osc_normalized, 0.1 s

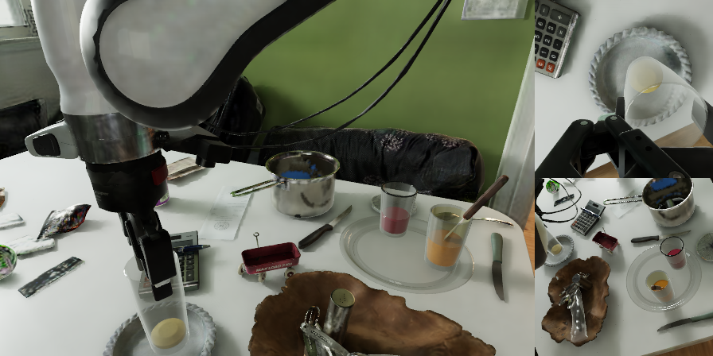R 586 462 135, -1 -2 -100, -100 9 1, 64. Camera 229 557 428, 71 -56 -43, -63 -78 -3

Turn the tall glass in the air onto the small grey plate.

[0.000, 0.001, -0.017, 0.000, 0.000, 0.000, 0.45]
